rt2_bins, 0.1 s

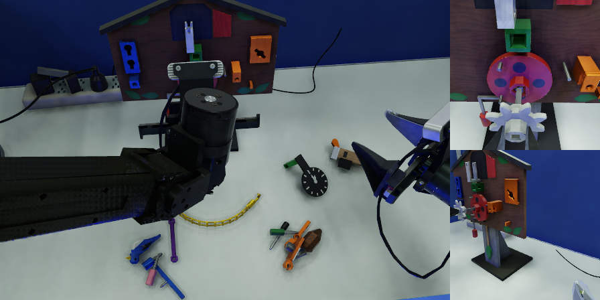R 367 -242 188, 77 63 8, 63 -78 0, 89. L 452 20 192, 97 -1 -26, -1 -100 1, 15. Camera -43 22 618, 68 -6 -73, -9 -100 0

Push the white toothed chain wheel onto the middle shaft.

0 128 128 128 128 128 128 0 129 128 128 128 128 128 255
